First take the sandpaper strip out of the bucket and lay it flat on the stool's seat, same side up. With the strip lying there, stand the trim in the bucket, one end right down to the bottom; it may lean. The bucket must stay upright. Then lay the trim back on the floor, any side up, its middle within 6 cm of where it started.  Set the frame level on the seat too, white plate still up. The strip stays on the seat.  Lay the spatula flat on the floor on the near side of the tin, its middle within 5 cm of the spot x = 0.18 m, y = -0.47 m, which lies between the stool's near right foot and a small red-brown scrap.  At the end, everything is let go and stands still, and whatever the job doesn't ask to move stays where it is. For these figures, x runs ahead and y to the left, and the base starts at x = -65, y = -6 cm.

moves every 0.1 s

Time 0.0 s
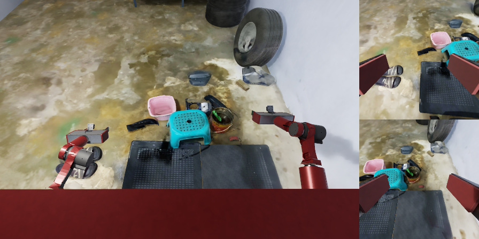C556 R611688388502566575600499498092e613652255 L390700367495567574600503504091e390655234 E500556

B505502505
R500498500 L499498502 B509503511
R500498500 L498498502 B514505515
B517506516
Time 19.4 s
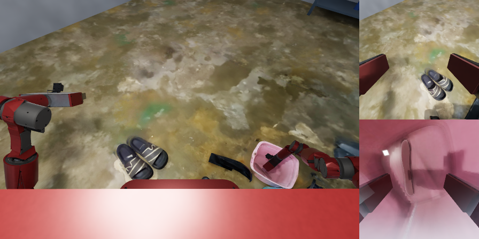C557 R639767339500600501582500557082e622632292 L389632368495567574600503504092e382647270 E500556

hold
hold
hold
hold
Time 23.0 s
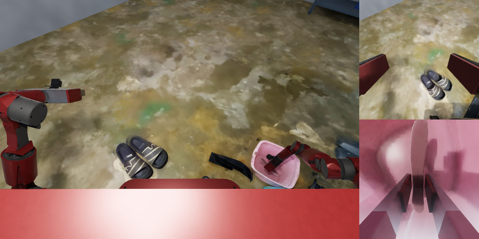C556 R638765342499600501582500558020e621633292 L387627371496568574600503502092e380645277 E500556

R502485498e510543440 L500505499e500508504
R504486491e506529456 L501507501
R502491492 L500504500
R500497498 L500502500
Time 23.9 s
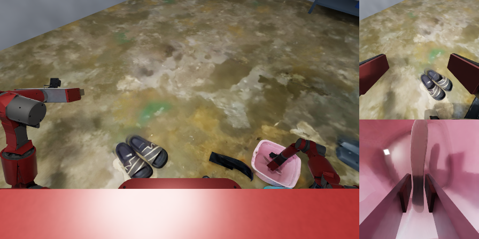C556 R641756339498600500581501558020e627641273 L390625369496567574600503503092e382643275 E500556

R494488495501497504490e502507484
R494482491501496505490e502509475
R496476487501495505490e502510471
R501470483502495505490e503510466
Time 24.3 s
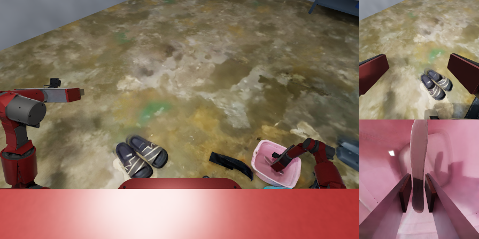C556 R639746335491600502577506564020e628644263 L390625369496567574600503503092e382643275 E500556

R506464478502495504490e504509463
R511462472501495503490e504507462
R514461470501495502490e504505464
R515463470501495500490e503504466
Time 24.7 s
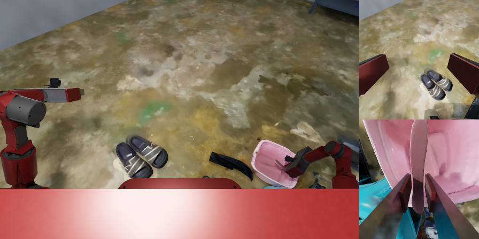C556 R645729323487599503571507570020e629647248 L390625369496567574600503503092e382643276 E500556

R514468472501496499490e503502471
R511476477501497500490e502501478
R507486485e501501487
R502496494e501500495
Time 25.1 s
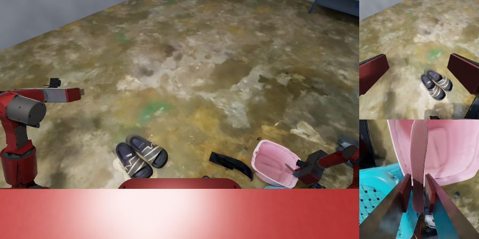C556 R649720315487599504569506572020e630647239 L390625369496567574600503503092e382643275 E500556

R500500499
hold
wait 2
R502504489500498499490e499501491
R511510461500495497490e496501466
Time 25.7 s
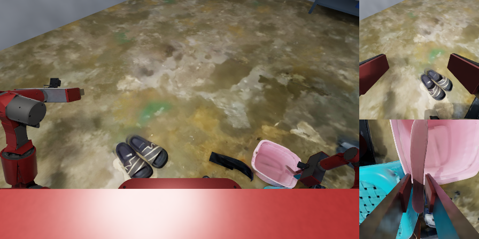C556 R651721311489599504566505575020e630647234 L389625368496567574600503503092e382643275 E500556

R521513430499492494490e494499440
R527510413498490493490e493493427
R528503417497491493490e493488433
R519500442497495494490e495490455
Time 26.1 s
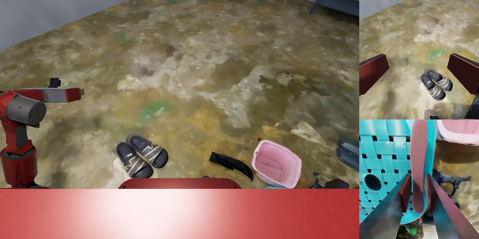C556 R662724278499600500557501582020e628644209 L390625369496567574600503503092e382643276 E500556

R507500477499498498490e497495481
R501501495
R500501500
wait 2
R498505500
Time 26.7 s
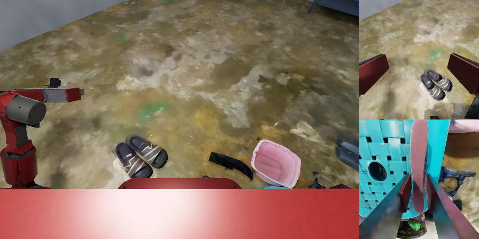C556 R663724274500600500556500583020e627643205 L390625369496567574600503503092e382643275 E500556

R496510500
R495511500
R497509500
R499507500
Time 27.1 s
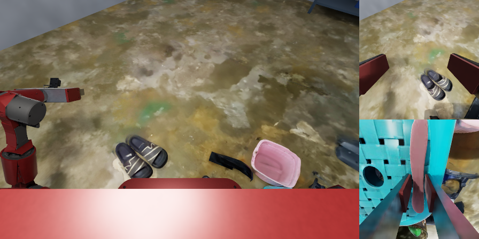C556 R662728275499600500556500583020e626644206 L390625369496567574600503503092e382643275 E500556

R500505500
R500503500500500499525
R499501500500500499525
R499501500500500500512
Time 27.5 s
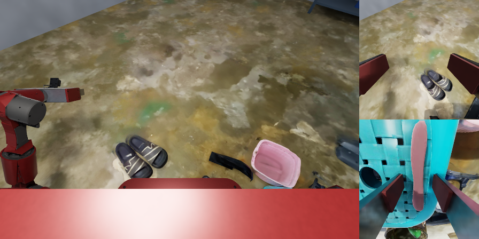C556 R661729275500600500556500583045e625644206 L390625369496567574600503503092e382643275 E500556

hold
hold
hold
R500494500500500500540
R500488500500500500540
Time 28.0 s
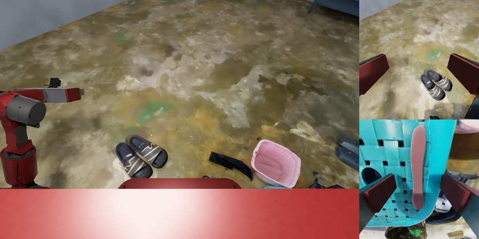C556 R661727275500600500555500583078e625644206 L390625369496567574600503503092e382643275 E500556

R500487500500500500522
R500487500500500500506
R501487500
R501488500
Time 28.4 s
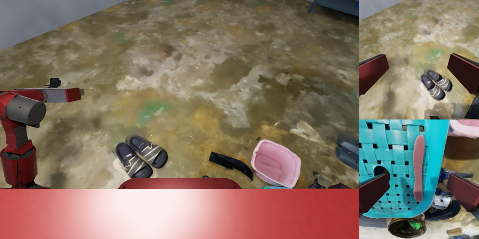C556 R661721275500600500555500583091e626644205 L390625369496567574600503503092e382643275 E500556

R500494500
hold
hold
hold
R492504506500500502500e497503506
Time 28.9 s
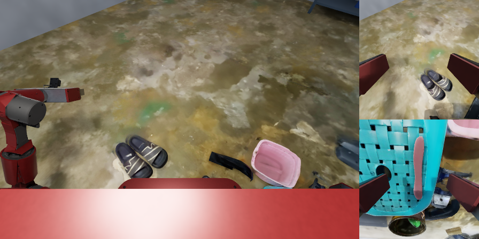C556 R661721275500600500555500583091e626644207 L390625369496567574600503503092e382643276 E500556

R473511525499499504500e490511523
R450516550499498506500e482518545
R431516569499496508500e475520563
R423508581499494508500e472516574
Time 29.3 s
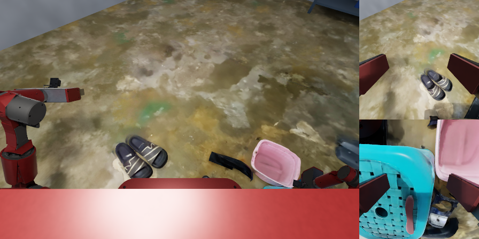C556 R637726298490599498551507585091e618650226 L390625369496567574600503503092e382643275 E500556

R424497583499492505500e472509577
R433488578499492502500e474502572
R450484561500493501500e480497559
R471487537500495500500e488496535
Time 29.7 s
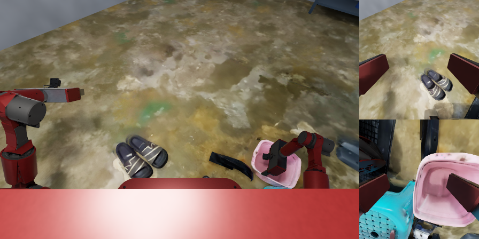C556 R613722325486599495542510590091e609651252 L390625369496567574600503503092e382643276 E500556

R489495514e495498514
R498499503
hold
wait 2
R498504503e498500502
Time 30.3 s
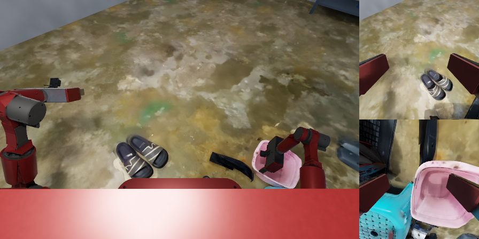C556 R610722328487599494541511591091e607650256 L390625369496567574600503503092e382643276 E500556

R492511509500502499500e493499509
R484520517499505498500e487498517
R474527523499505498500e481495525
R466530527499504497500e477493530
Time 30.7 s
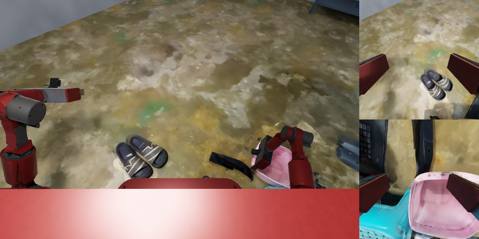C556 R602731336490599493548511587091e601649263 L390625369496567574600503503092e382643276 E500556

R460531528499503495500e474490534
R456530527500502495500e472487534
R453526525501500495500e472485533
R453520522502498494500e473484531
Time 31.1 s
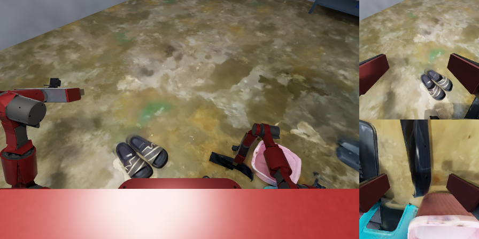C556 R583744346498600494550506586091e590643277 L390625369496567574600503503092e382643276 E500556

R457515518503497495500e476484527
R464511514503497496500e480485522
R473507510502497497500e484487517
R484503506501497499500e491492510
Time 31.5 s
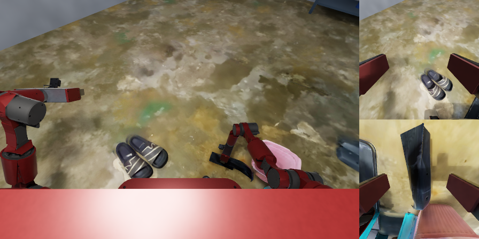C556 R569748351504600497547501588091e582637286 L390625369496567574600503503092e382643276 E500556

R493501502e497498503
hold
hold
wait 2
R500506500
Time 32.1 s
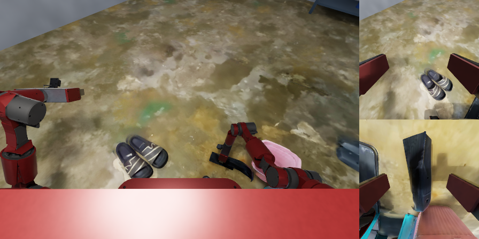C556 R567749351504600497546501589091e581636288 L390625369496567574600503503092e382643276 E500556

R500512500
R501513501
R501513502
R502513502
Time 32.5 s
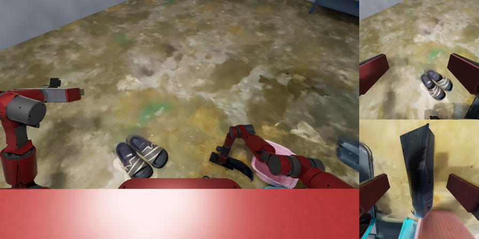C556 R567755351504600497546501589091e583631296 L390625369496567574600503503092e382643276 E500556

R501513502
R502512503
R500514501501501499500
R500514500
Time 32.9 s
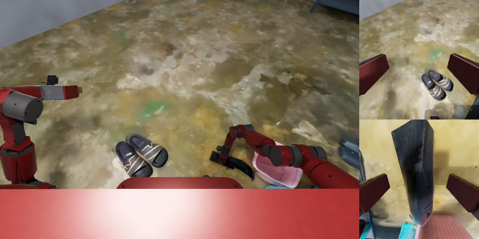C556 R567757353504600498547500588091e582628302 L387624370495567574600503504092e381643280 E500556

R500515499 L500498499
R501515499 L500496500
R501515500 L500496500
R501514500 L500496500
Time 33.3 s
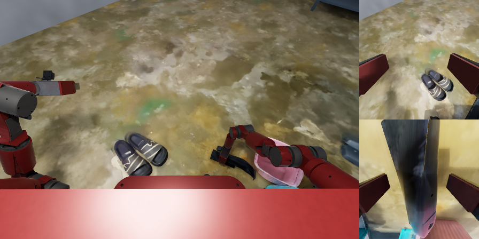C555 R568755352505600498547499588091e583626301 L388616369495567574600503504092e382638284 E500556

R501513500 L500495500
R500512500 L500494499
R500509499 L500495499
R500507499 L500495500
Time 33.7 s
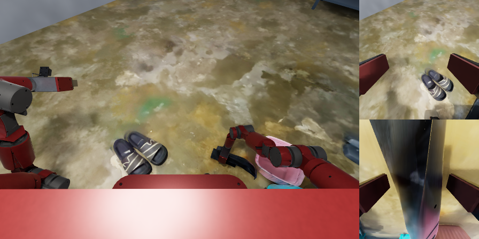C555 R568756354505600498547499588091e583627303 L388613370495567574600503504092e382637289 E500556

R500507500 L500495500
R500505500500499500460 L500496500
R500502500500500500460 L500497500
R500501500500500501460 L500497500
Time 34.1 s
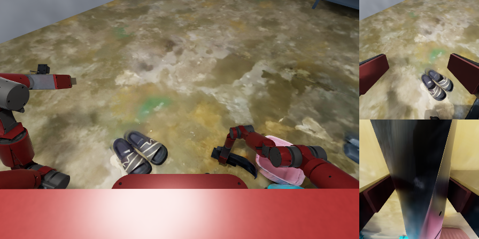C555 R568756354505600498546499589071e583626303 L388611370495567574600503504092e382635291 E500556

R500501500500500500460 L500497500
R500501500500500500460
R499496500500507500490
R497491500500514500490
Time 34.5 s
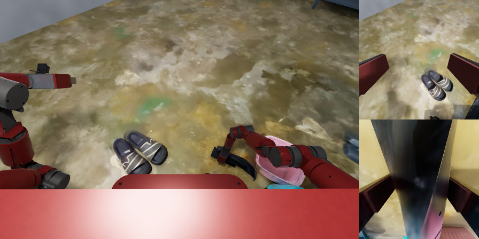C555 R568755354504600498553499585071e583628302 L388610370495567574600503504092e382635292 E500556

R497488500500514500490e496529466
R497488499500514500490e494537460 Le500502506
R498491493499515500490 L500502500
R497489498499514501490
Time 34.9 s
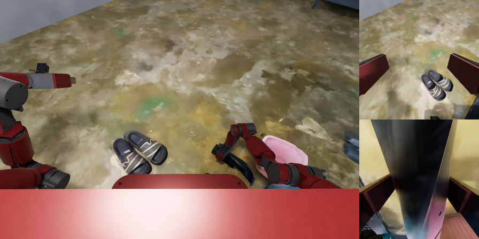C555 R567750354504600497571500570071e581635292 L388610370495567574600503504092e382634292 E500556

R498494500500507500490
R498499499e496504495
R498501498
hold
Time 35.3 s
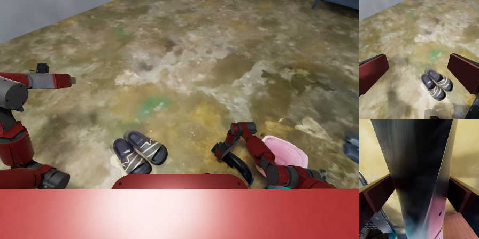C555 R567748354504600497574499568071e580636291 L388610370495567574600503504092e382634292 E500556

hold
hold
R499496502e499501499
R496485506e496502496
R494473509e491503492
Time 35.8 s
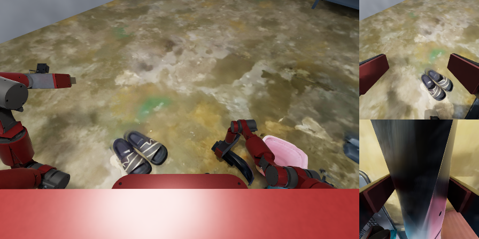C555 R566744356504600497574499567071e579636290 L388610370495567574600503504092e382634292 E500556

R493462510501501500490e488504489
R493455507501503501490e486505486
R495453503500503501490e486504487
R497457499500503500490e487503489
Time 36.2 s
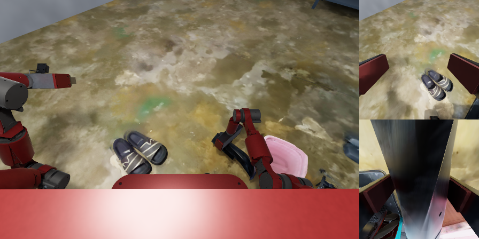C555 R564724359503600497576499565071e574638285 L388610370495567574600503504092e382634292 E500556

R498465496500503500490e490503490
R499480496e494502494
R500493498e497501498
hold
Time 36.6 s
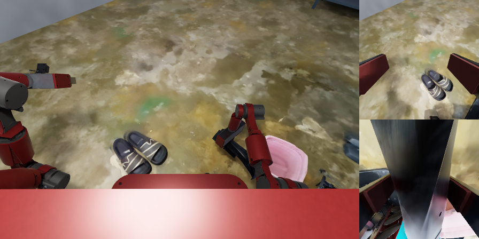C555 R563717358503600497578499563071e572638282 L388610370495567574600503504092e382634292 E500556

hold
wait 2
R511501502500500501490e508502501
R540500506500498502490e527506503
R574496510501497503490e548509504
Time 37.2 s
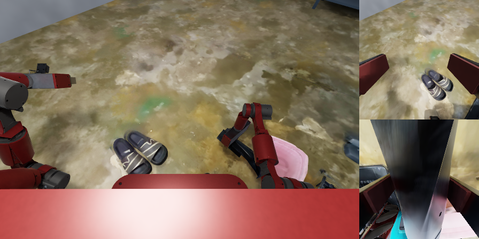C555 R570716359501600497576501565071e576639283 L388610370495567574600503504092e382634292 E500556

R596490511503496504490e563508503
R599484509504494504490e566506500
R585481506505495502490e556502498
R555486503504497500490e536500497
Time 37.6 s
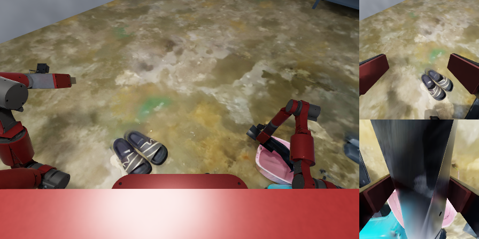C555 R612709363496600503570500571071e603641283 L388610370495567574600503504092e382634292 E500556

R521495501e514500499
R503500500
hold
hold
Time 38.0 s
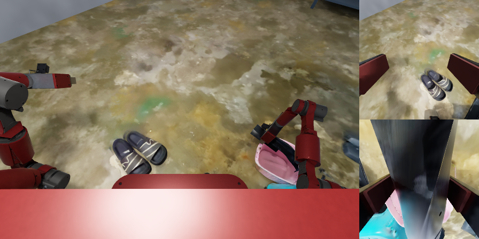C555 R615709363496600504570500571071e606642282 L388610370495567574600503504092e382634292 E500556

hold
R500500500505500506490
R500500500511500512490
R501501498512501513490
R501501498512501512490
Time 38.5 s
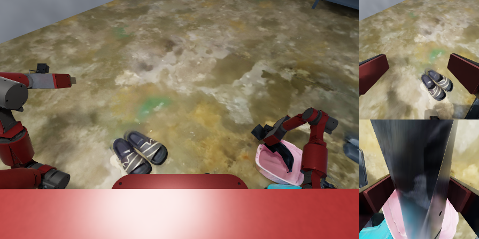C555 R614708363480596519569501572071e608645275 L388610370495567574600503504092e382634292 E500556

R501501499512500512490
R501501499511500513490
R501501499511500513490
R500500499512500513490
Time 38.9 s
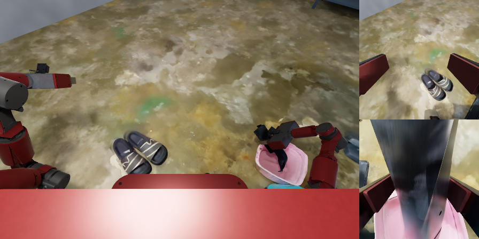C555 R614708363462585535569501573071e610647266 L388610370495567574600503504092e382634292 E500556

R501500499512501513490
R501501499512501513490
R500501500512501513490
R500501500511501513490
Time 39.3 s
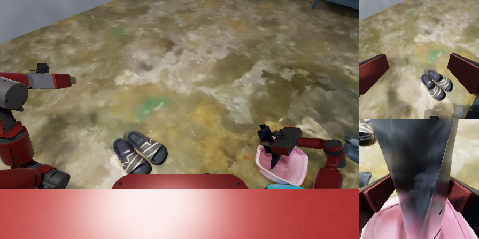C555 R614708363446568550569501572071e612648261 L388610370495567574600503504092e382634292 E500556

R500502500511500513490
R500502500512500513490
R500503501507501508490
R499503501502501502490
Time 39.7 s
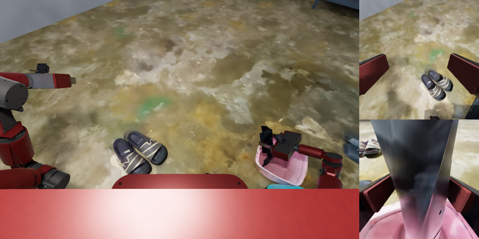C555 R614710363438553558569502572071e614648261 L388610370495567574600503504092e382634292 E500556

R499503501501500501490
R499503501
R499503502
R498503501
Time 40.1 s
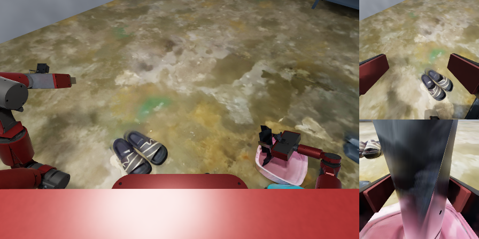C555 R614710364437551558569501573071e614648262 L388610370495567574600503504092e382634292 E500556

R498503501
R498503501
R499502500500500500522
R500501500500500500522
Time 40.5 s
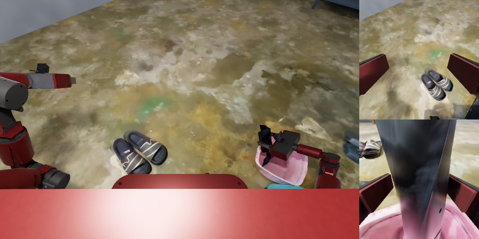C555 R613710364437551559569501573086e614648262 L388610370495567574600503504092e382634292 E500556

R500501500500500500512
hold
hold
hold
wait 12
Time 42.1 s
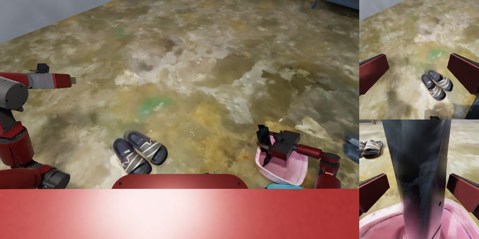C555 R613711364437551559569501572092e614648262 L388610370495567574600503504092e382634292 E500556

R500500500500500500460
R500500500500500500460
R500501500500500500460
R500501500500500500460
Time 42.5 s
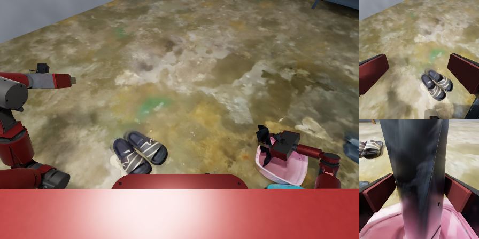C555 R613711364437551559569501572071e614648262 L388610370495567574600503504092e382634292 E500556

R500500500500500500460
R503496498496500496490
R506491496492501492490
R504493497495500494490
